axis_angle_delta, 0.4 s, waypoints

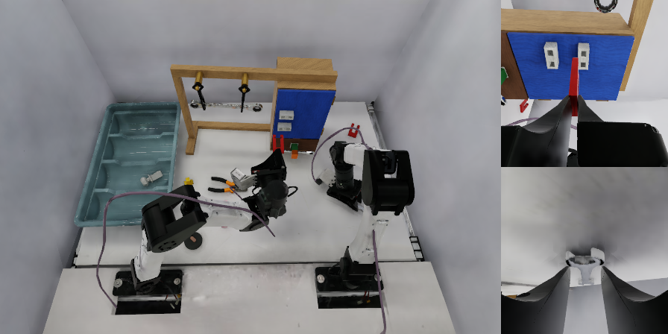R 253 -386 12, -21 -28 -94, 79 -61 0, 34. L 331 -89 223, 99 11 0, 0 3 100, 8. Camera -167 10 942, 53 -2 -85, -2 -100 1

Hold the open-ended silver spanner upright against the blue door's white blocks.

right position: -0.1 0.0 0.0; rotation: 0.04 0.27 -0.96 0.5; gripper: 0.0
left rotation: -0.99 -0.15 -0.05 0.2; gripper: 0.0
